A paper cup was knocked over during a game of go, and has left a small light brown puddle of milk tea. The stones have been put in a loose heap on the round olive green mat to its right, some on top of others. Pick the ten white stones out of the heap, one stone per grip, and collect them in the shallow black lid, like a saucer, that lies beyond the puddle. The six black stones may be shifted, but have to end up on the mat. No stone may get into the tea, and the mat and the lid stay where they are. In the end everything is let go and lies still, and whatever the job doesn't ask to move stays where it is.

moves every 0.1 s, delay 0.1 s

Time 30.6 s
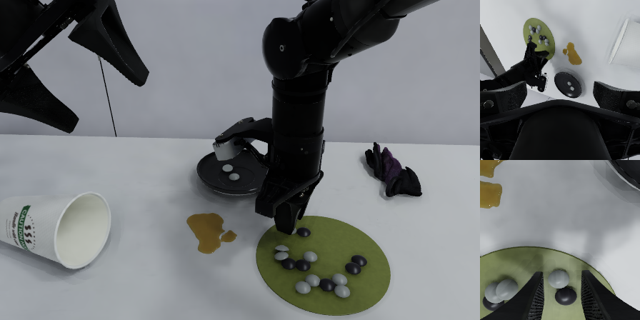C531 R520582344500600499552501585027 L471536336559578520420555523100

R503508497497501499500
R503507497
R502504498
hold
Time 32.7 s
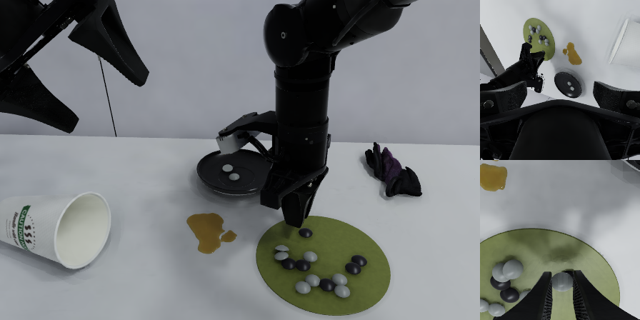C531 R522579342503600495553503585015 L471536336559578520420555523100

R495487504503500502500
R496489504
R497492503
R499496501
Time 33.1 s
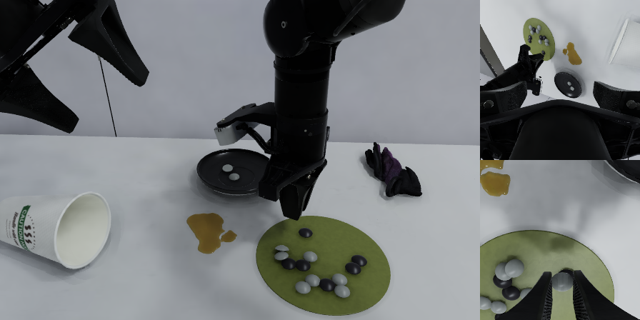C531 R521577343502600497552502585015 L471536336559578520420555523100

hold
hold
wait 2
R496496508502500501490
R492491516505500503490
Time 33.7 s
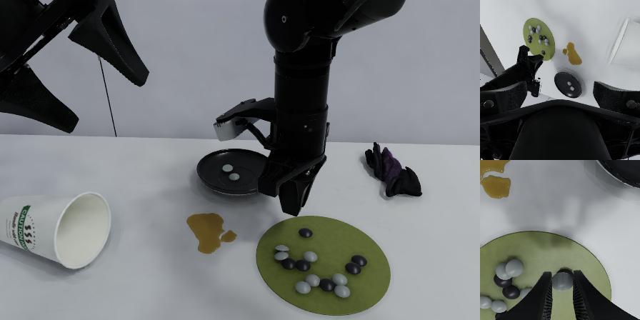C531 R521576344501600498552501585015 L471536336559578520420555523100

R485485531510500506490
R481485541513500507490
R477488551516500509490
R475493557517500509490
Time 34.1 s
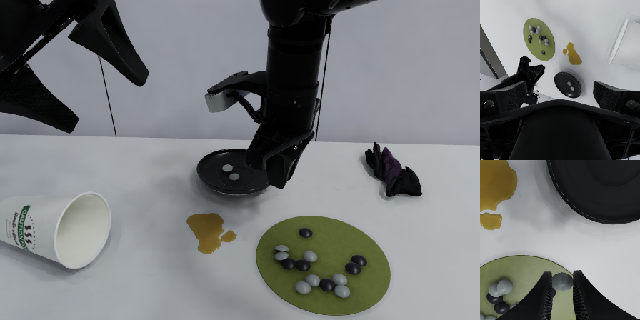C531 R516569353495600508553496585015 L471536336559578520420555523100

R476500558517500509490
R477505557517500509490
R482513549516500508490
R486519543516500508490
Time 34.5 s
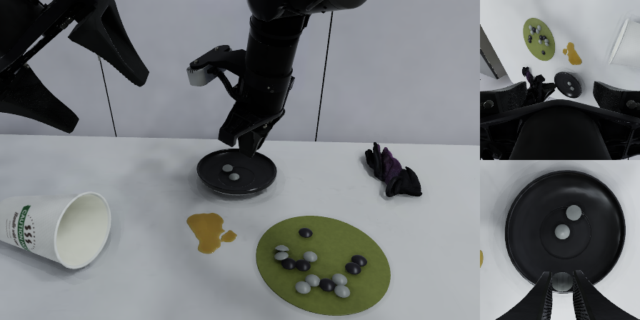C531 R506568371484595528554485583015 L471536336559578520420555523100

R492523531513500506490
R495524523511500505490
R500524513507500502490
R503524508504500501490
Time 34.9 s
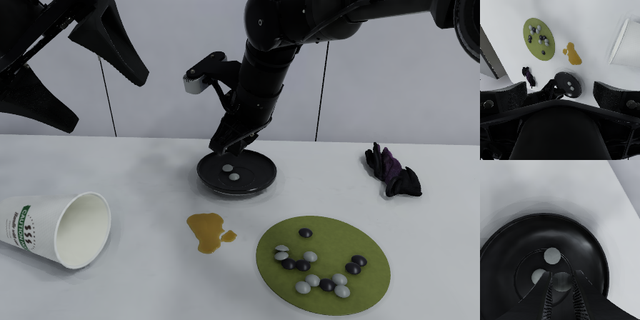C531 R502573378477590538555479581015 L471536336559578520420555523100

R505521506
R505518505
R505513505
R505510504
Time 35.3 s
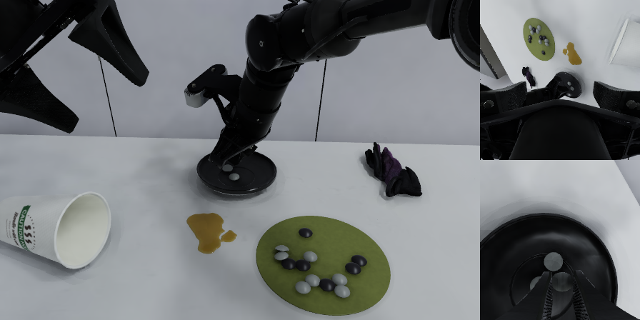C531 R502577379476589540555478581015 L471536336559578520420555523100

R505509504
R505508504
R505509504
R505508504
R505508503
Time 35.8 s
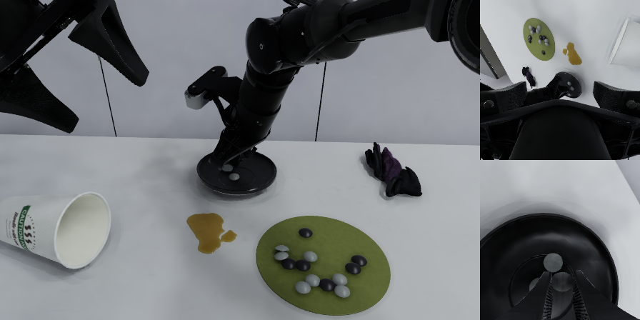C531 R502578379476588540555478581015 L471536336559578520420555523100

R504505502
R502502501
hold
hold
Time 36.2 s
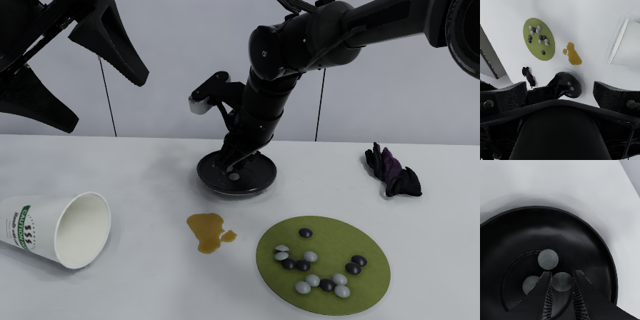C531 R504580380477588541555477580015 L471536336559578520420555523100

hold
R499499500500500500514
R499499500500500500514
R501490495498498498510
R502482491497495497500
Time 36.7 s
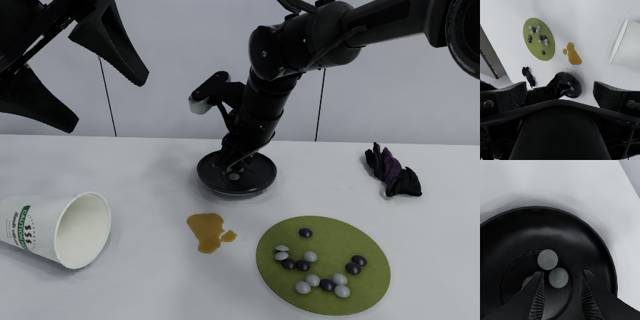C531 R504580380477589540555477580026 L471536336559578520420555523100

R507475474495489494500
R510468461494485493500
R513471444493483492500
R515479433492483492500
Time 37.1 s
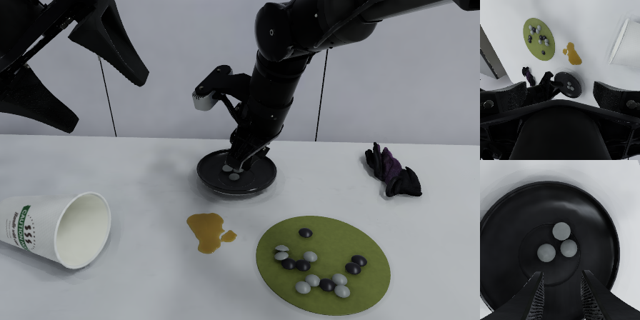C531 R508574372480592533544478587027 L471536336559578520420555523100

R515488426492482492500
R514492425492482492500
R513495429493481492500
R512497432493482493500
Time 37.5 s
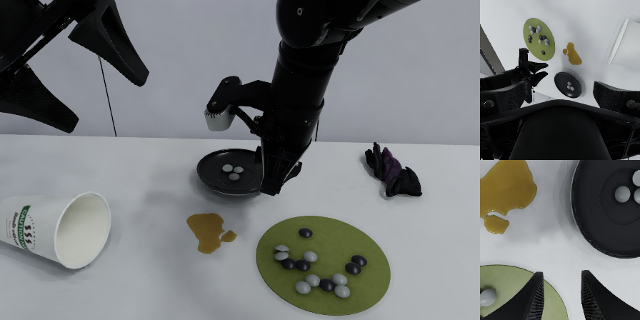C531 R515571345486597518522485596027 L471536336559578520420555523100

R511500440493482493500
R510501448493482492500
R508502458493481492500
R508503463492481491500
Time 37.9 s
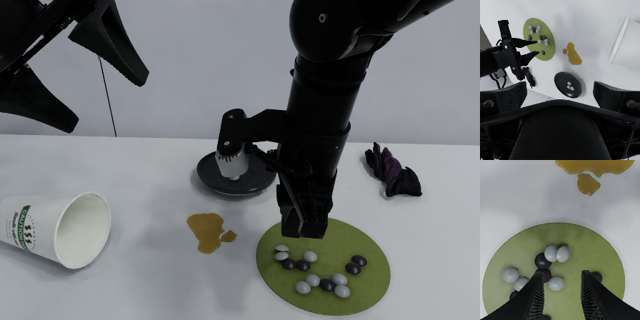C531 R518572328491599509503491600027 L471536336559578520420555523100

R508504469492482491500
R507505474492483491500
R505506482494486492500
R504509488495489493500
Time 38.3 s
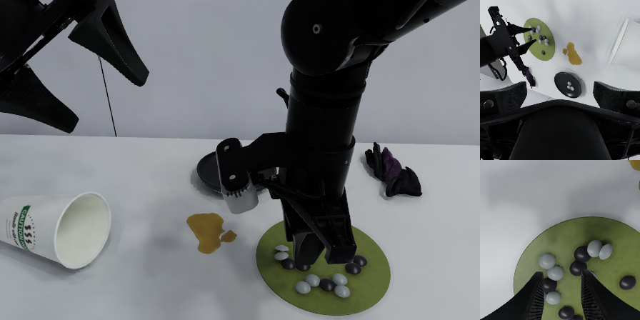C531 R520573321497600502487498599027 L471536336559578520420555523100

R503508492496493495500
R501504495497496497500
R499500497498498499500
R499499497
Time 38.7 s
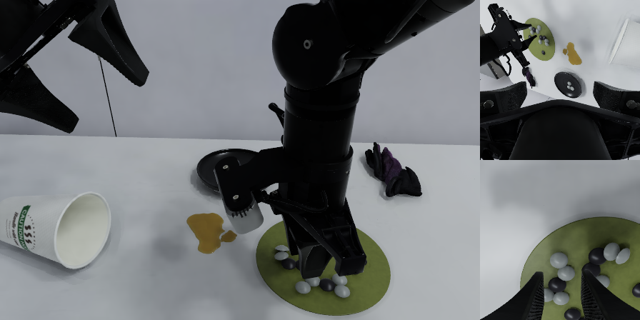C531 R521576320501600499480502598027 L471536336559578520420555523100

R499499497
R499499497
R499499498
R499500498
